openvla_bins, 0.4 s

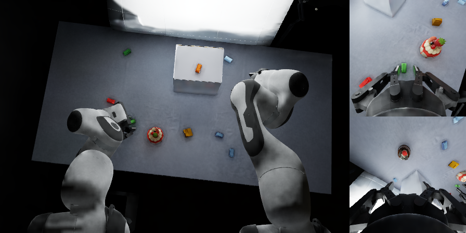R 254 -123 1195, -27 -11 96, -75 65 -14, 85. L -183 29 1302, 40 5 91, 41 88 -23, 42. Camera 1308, 0 -21 -98

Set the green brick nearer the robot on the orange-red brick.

146 139 138 128 132 144 254 127 128 127 128 128 128 124
